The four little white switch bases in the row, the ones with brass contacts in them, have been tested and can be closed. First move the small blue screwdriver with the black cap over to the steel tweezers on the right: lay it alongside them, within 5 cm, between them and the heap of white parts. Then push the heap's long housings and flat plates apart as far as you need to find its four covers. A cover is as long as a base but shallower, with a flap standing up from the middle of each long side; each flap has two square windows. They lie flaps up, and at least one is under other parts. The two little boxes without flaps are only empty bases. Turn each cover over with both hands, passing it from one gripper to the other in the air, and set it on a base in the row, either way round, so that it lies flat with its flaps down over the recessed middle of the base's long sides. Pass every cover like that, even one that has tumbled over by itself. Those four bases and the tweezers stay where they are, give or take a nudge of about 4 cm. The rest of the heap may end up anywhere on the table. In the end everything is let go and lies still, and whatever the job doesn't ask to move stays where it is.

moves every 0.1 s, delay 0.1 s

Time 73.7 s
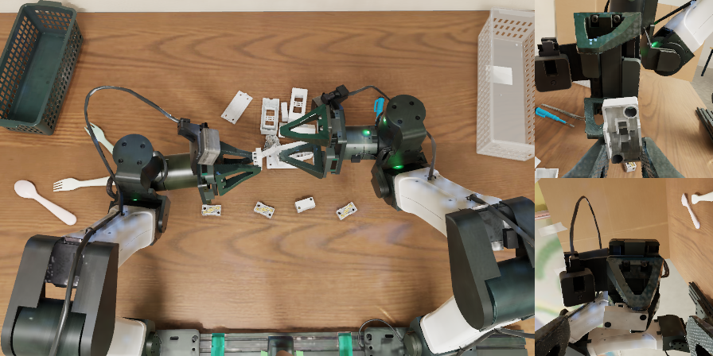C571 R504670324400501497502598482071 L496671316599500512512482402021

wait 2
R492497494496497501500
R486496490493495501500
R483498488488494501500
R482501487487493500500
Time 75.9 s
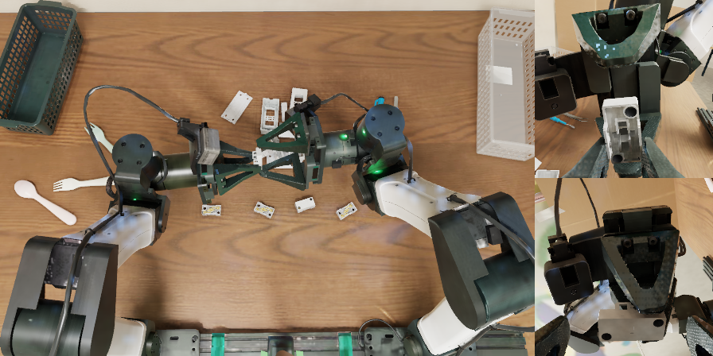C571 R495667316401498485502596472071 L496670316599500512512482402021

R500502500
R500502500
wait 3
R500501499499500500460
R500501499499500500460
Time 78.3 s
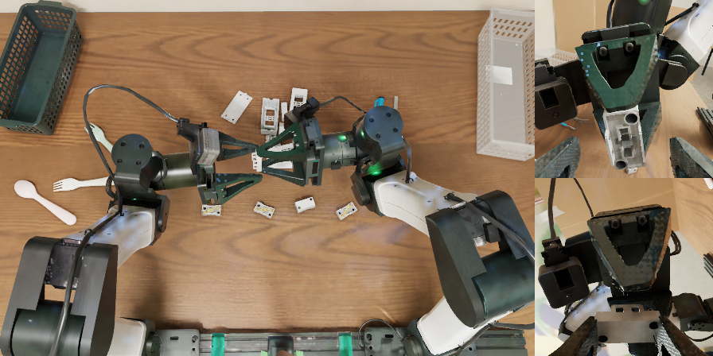C571 R495668316401498485503595470036 L495670316599499512512484402055

R519511505506517496500 L475506519497489503500
R521511502512521494500 L481503518500490505500
R522504505519523492500 L487498517504491507500
R522504508521523489500 L494497515505492509495
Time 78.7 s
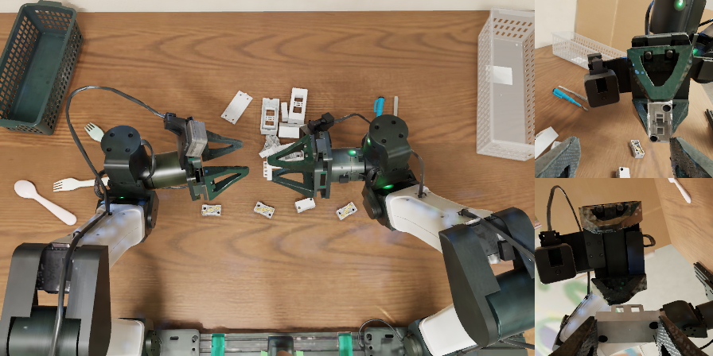C571 R500675315400505497505593464036 L489675321598505521522471407055

R523507510521522486500 L496498516506493510495
R523508510521520483500 L498501518505493512494
R524509510520518480500 L501505518504493514500
R523509510520514478500 L502506518503492515494
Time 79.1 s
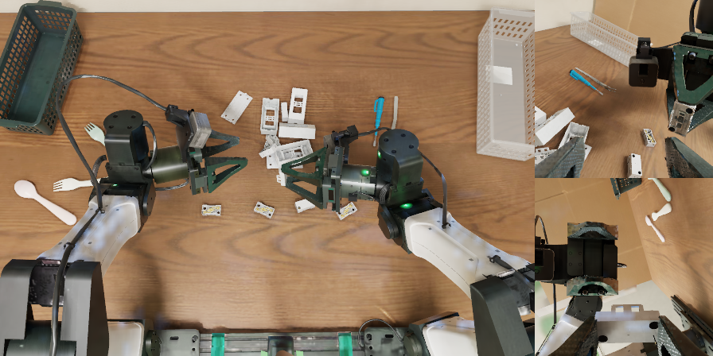C571 R507681314404520517515594470036 L488678325595517527531468411049

R524509510520511476500 L505507518502493516495
R524509510519508475500 L504507519500493516494
R523505512520506475500 L504509519499493516500
R521500515520502475500 L504512519497492517494
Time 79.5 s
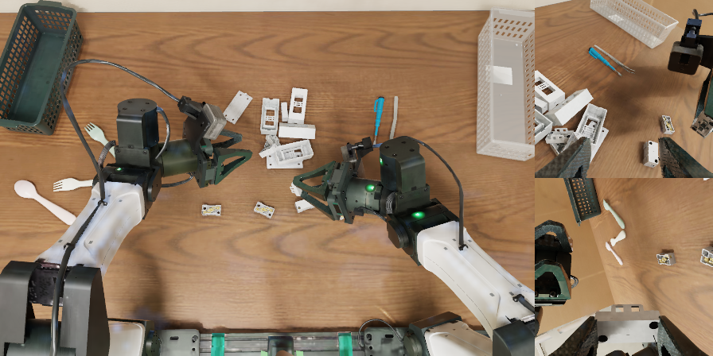C571 R513690312414543527536589473036 L490681329589533532542469415042

R520495516520500475500 L504517519495492517495
R519494516519497475500 L503519520493492517494
R519494515517495475500 L502520520493492517500
R518494515516493475500 L503520519493492516494
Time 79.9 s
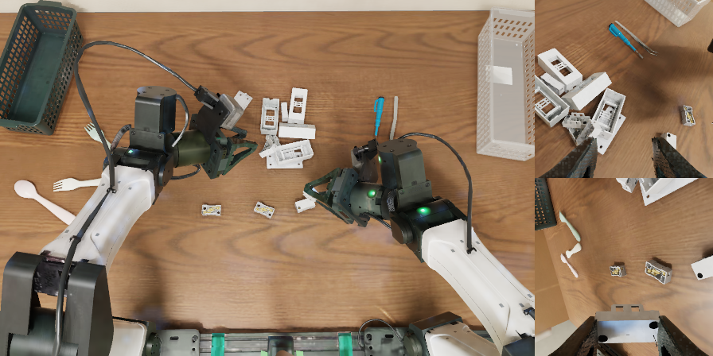C571 R520695311427562529558578479036 L492685333580550534553470420034

R517495514515491475500 L503519518493492516495
R516498513512489475500 L502519518491491516494
R516502512510487475500 L502519518491491516500
R515502512509486476500 L502519518491490516494
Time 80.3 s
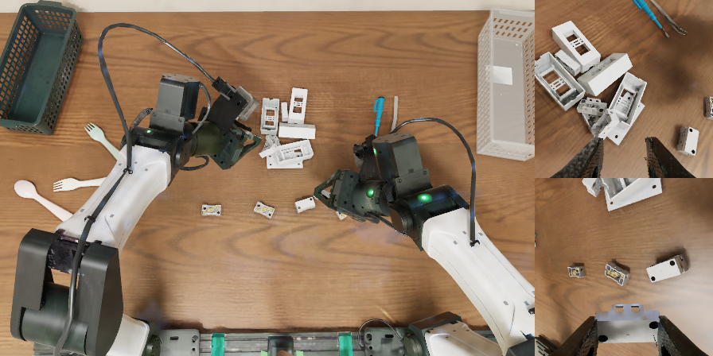C571 R525697311440576526575564487036 L493690337569564533561473426028

R515501512508485477500 L502519517491490516495
R515500511507484478500 L502519517491490516494
R514500512507483478500 L502519518491490516500
R514500511506482479500 L502519518491490515494
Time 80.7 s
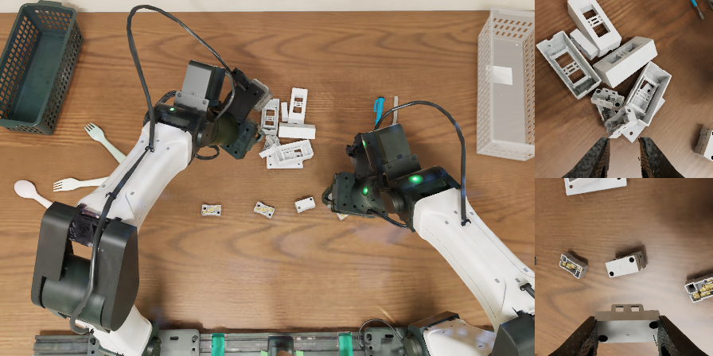C571 R531702310458589517591542500036 L495695342553579530572477434020

R514501511504481479500 L502520517491490515495
R514501511503481480500 L502519516491490516494
R514501511503480481500 L502519516491490516500
R514500510502480482500 L502519517491490516500
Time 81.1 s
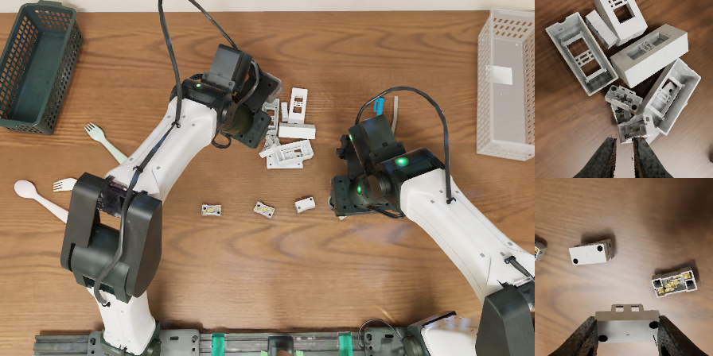C571 R534705309473596509595526514036 L497700346539588525579482441013

R513501510501479482500 L502520517491489516500
R513503511501479483500 L502520516492489516495
R513505510500479483500 L502520515492490515495
R509501510501484488500 L500515511495492511500
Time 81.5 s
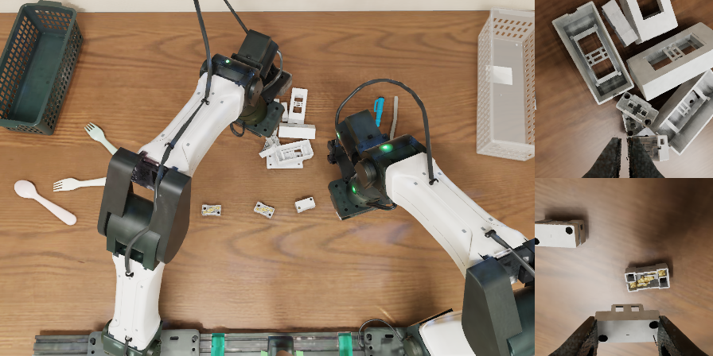C571 R539709309491600499593509535036 L499705350521597516586490450006

R506501511502488492500 L500512509497494508496
R504501511503492494500 L499509506498495507500
R503502510502493495500 L500509505498496506500
R502503509502494496500 L501511503497496506500
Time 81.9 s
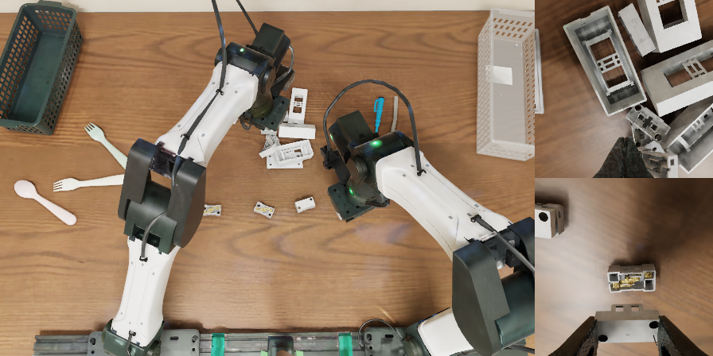C571 R541712309499600497590502544036 L499707353513598513589495454000

R501503509502495497500 L500511501496496506500
R501503509502495497500 L501511502497497505500
R502504507502495496500 L501511502497497505500
R501503507502496497500 L500510501497497504500
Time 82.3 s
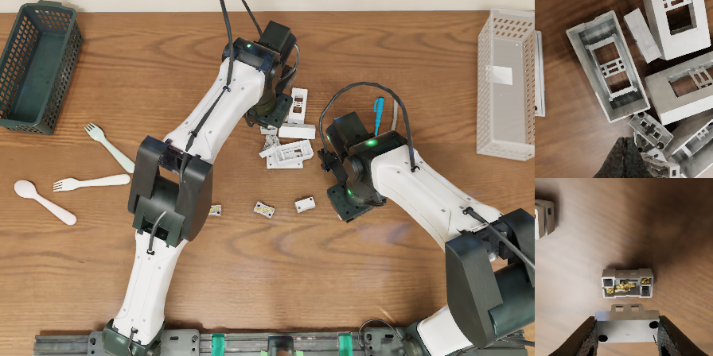C571 R541715309502600496588500548036 L500708355509599512590497456000

R501501506502497498500 L500509500498498504500
R501500505501498498500 L500508499498498503500
R501499505501498498500 L500507499498498502500
R501499505 L500508499498499502500
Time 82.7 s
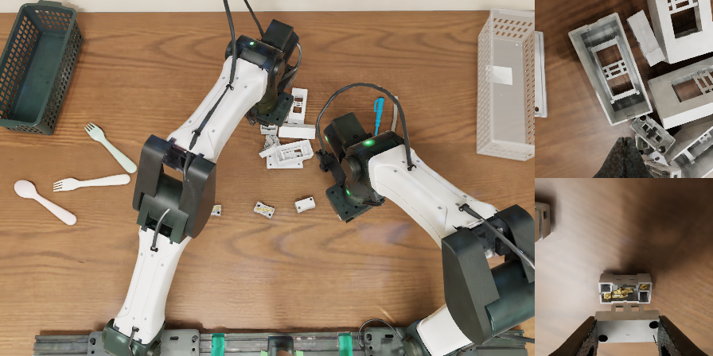C571 R542716310504600496587499550036 L500709355507599511590499457000

R501498505 L500509498498499502500
R500497505 L500508498
R500497505 L500504498
R499497505
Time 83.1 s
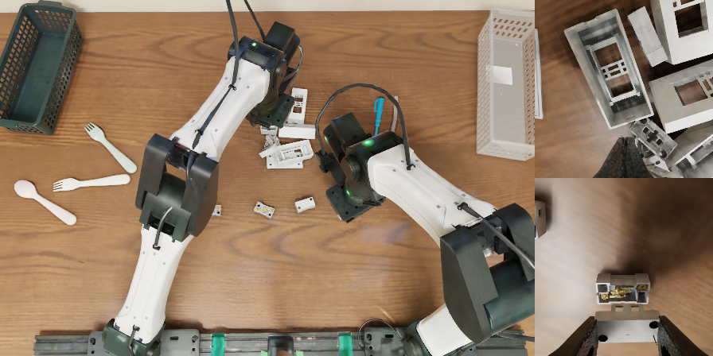C571 R542716310505600496586498551036 L500711355505599510591499458000

R499497505
R499497503
R499498501
hold
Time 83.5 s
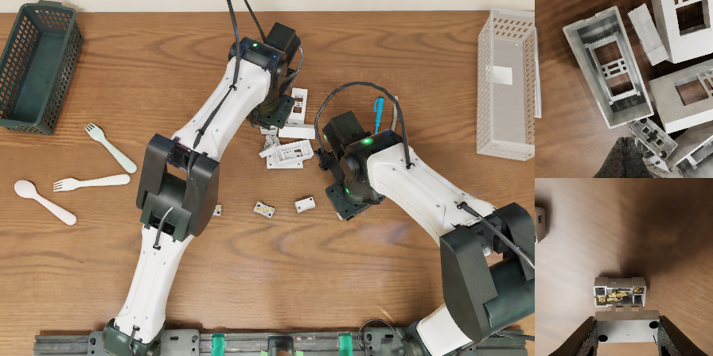C571 R542716311505600497586497551036 L500711355505599509591499458000

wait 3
R499504500 L499504500499500501500
R498507500501501501500 L499508499
R498511498 L499510499
R499514495500502500500 L498511497497500501500
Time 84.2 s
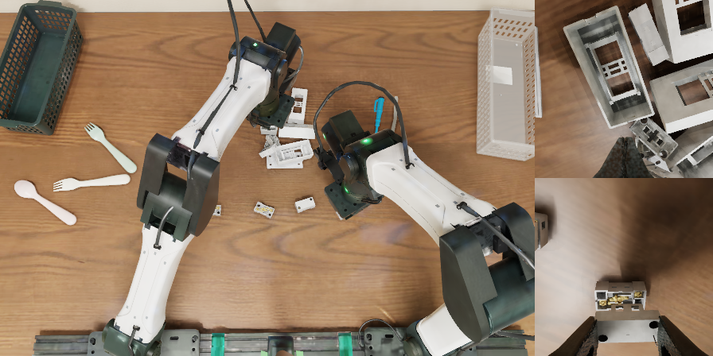C571 R541716311505600498586497551036 L500711355505599509591500458000

R501514491498503499500 L498515496496500502500
R504512489497503499500 L498518496496500502500
R504510490497503499500 L510514498499502501500
R505509491497503499500 L521507499501504499500
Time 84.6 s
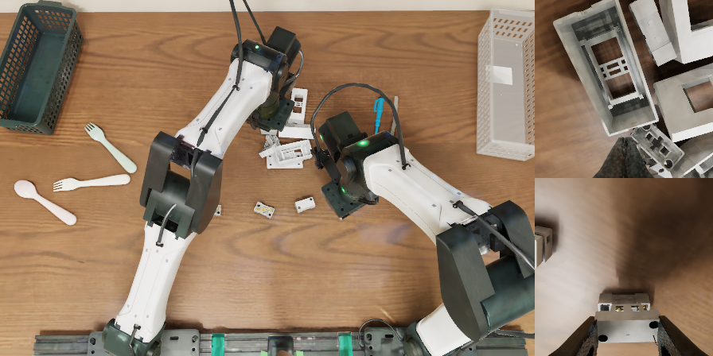C571 R540717313504600501586496552036 L500715354503600506591500458000

R505509491497503499500 L531504500502506498500
R504509491497502499500 L535504500503507498500
R504507492498502499500 L533506501503506498500
R502504495 L532508501502506498500
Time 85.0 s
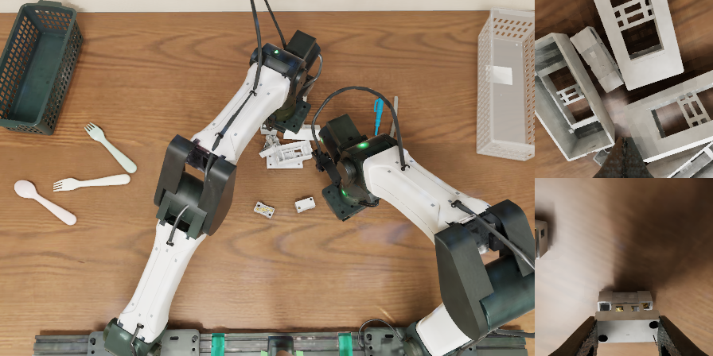C571 R541718311505600499586497551036 L509715355505599510588500452000

R501502498 L531510501502506498500
L532510500502505497500
L522504499502504497500
L512498499501502498500
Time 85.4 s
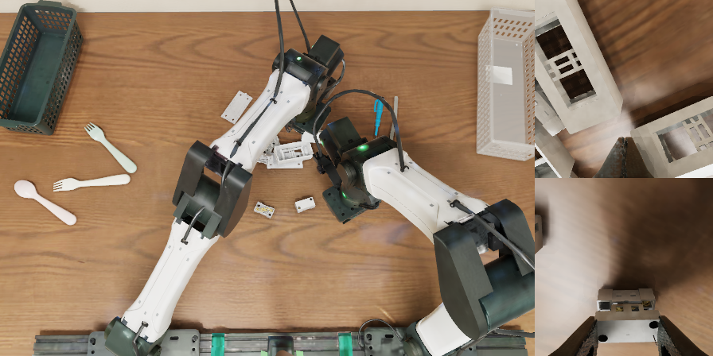C571 R541719310505600498587497550036 L519717356507599514585501447000

L505489502502501497500
L504482504503500496500
L497479497503497495514
L492474491505495494508
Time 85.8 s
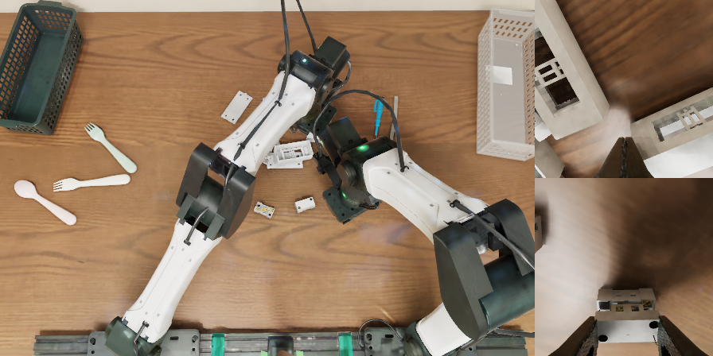C571 R541719310505600498587497550036 L521717356508599515584501446002

L483465482506491493511
L479456479507489491505
L475453477507487490517
L475457477507487490513
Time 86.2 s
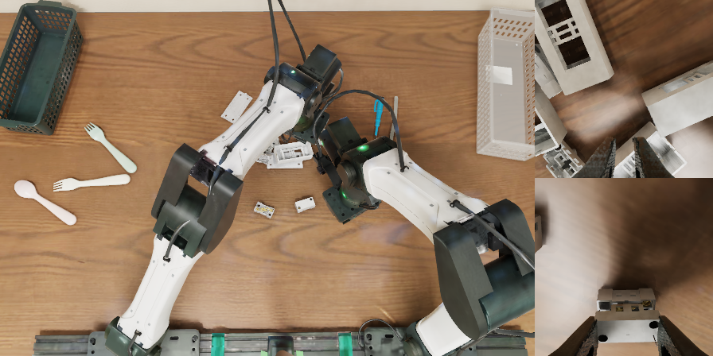C571 R541719310505600498587497550036 L517713351511597520587500451014

L475466478505487491506
L481478486503490494500
L482482489502491495514
L483484490502492495514
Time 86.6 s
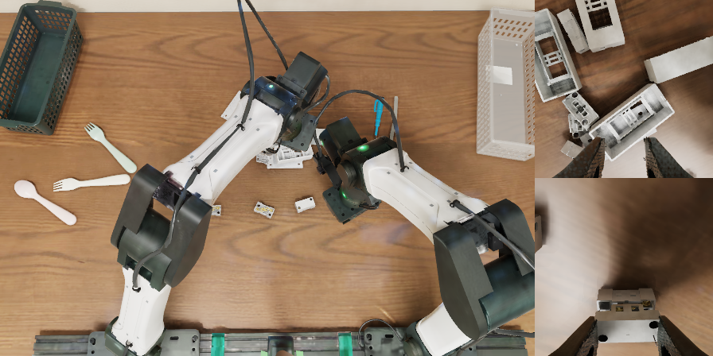C571 R541719310505600498587497550036 L512702344517595527592495461030

L482482489503492495506
L484480492504493495500
L485481494504494495500
L485485494503494496500
